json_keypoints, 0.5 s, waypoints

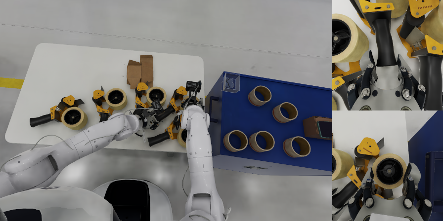R 503 -414 88, 63 -16 -76, -17 -98 7, 81. L 433 -245 40, 35 -68 -65, -90 -44 -2, 55. Camera 154 -205 934, 34 -8 -94, -3 -100 8
{"right": {"points": [427.4, -394.4, 178.8, 511.7, -364.3, 84.4, 495.0, -463.4, 91.6]}, "left": {"points": [391.6, -163.3, 117.3, 399.7, -261.4, 39.1, 466.9, -228.5, 40.6]}}

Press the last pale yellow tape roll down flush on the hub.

{"right": {"points": [395.8, -420.2, 242.2, 482.4, -391.1, 149.6, 465.2, -489.7, 156.9]}, "left": {"points": [391.6, -163.4, 117.4, 393.8, -264.2, 38.9, 472.7, -225.7, 40.8]}}
